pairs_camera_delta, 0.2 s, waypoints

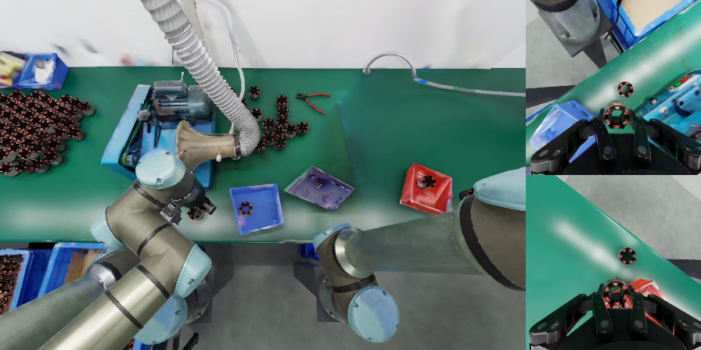R 705 70 699, -1 32 95, -82 54 -19, 50. L -193 92 678, 0 33 94, -82 -55 19, 50. Camera 788, 0 -32 -95

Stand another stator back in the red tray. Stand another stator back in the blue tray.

R: position x=-4 y=-2 z=-1 rotation rx=+0.0 ry=-0.4 rz=-1.4 grip=-15 | L: position x=+17 y=-4 z=+0 rotation rx=+0.3 ry=-0.6 rz=-2.9 grip=-15
